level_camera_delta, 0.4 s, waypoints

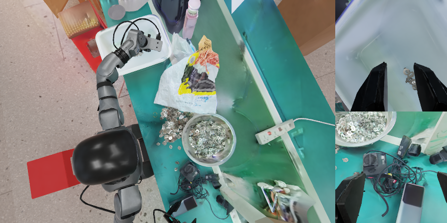R 75 662 -276, 62 59 52, 64 1 -77, 80. L -91 738 478, 25 91 34, -23 40 -89, 27. Camera 875, 0 98 18, 100 0 0

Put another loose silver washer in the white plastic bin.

R500500500500500500500 L601476351475553497499
